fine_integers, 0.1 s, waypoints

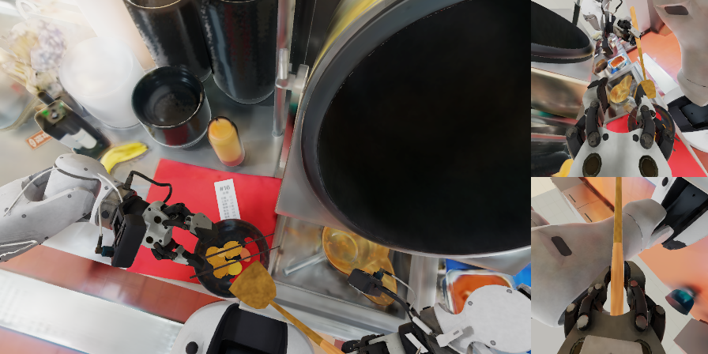R 161 -145 302, -53 65 -55, 6 -62 -78, 22. L 272 128 348, -14 -98 -13, -87 18 -46, 47. Camera 256 17 872, 30 9 -95, 27 -96 0
16084,-14497,30200,-21858,-3702,5891,2177,27177,12835,34837,8783,-17053,13716,4675

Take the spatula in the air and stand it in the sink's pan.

20813,-18135,24522,-21168,2685,4795,0,27175,12852,34801,8839,-17055,13694,4754
